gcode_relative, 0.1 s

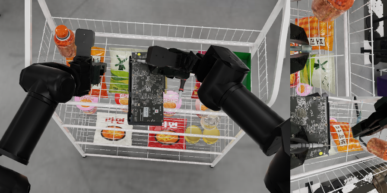R 637 33 55, 35 54 -77, 93 -12 34, 9. L 636 215 13, 57 -1 -82, -3 -100 -1, 14. Camera 138 14 1090, 35 3 -94, 8 -100 0

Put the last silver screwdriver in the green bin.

T1 G91 G1 X-0.6 Y-0.8 Z11.7 A-0.2 B-0.2 C-0.2 S0.0
T2 G91 G1 X-0.6 Y0.8 Z17.4 A0.4 B0.2 C0.0 S0.0
